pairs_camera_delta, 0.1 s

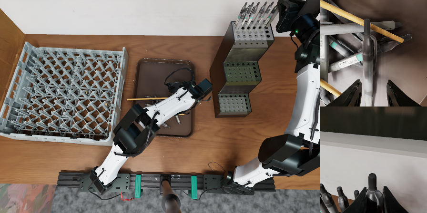R 373 -315 603, -22 -84 49, 97 -21 7, 14. L 76 2 902, -18 12 98, 91 -36 22, 25. Camera 906, -1 -34 -94

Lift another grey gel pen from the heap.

R: position x=-1 y=+3 z=-3 rotation rx=+0.1 ry=+0.2 rz=+0.0 grip=-14 | L: position x=+0 y=-1 z=-1 rotation rx=+0.1 ry=-0.1 rz=-0.1 grip=-1
